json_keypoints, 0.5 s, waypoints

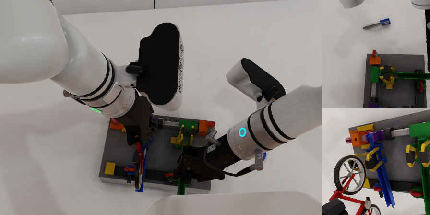R 244 -20 130, -9 61 -79, -33 -76 -55, 13. L 312 29 202, 6 -31 -95, -98 15 -11, 5. Camera 87 33 753, 42 -4 -91, -10 -100 0
{"right": {"points": [254.4, -93.2, 224.6, 249.2, -7.6, 139.0, 238.4, -32.6, 121.0]}, "left": {"points": [305.3, 66.6, 315.5, 299.7, 30.8, 200.4, 324.2, 27.0, 203.1]}}

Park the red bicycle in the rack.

{"right": {"points": [254.2, -93.3, 224.4, 248.9, -8.2, 138.6, 238.6, -32.1, 121.2]}, "left": {"points": [302.9, 65.7, 293.7, 295.6, 30.2, 178.9, 315.1, 26.1, 180.6]}}
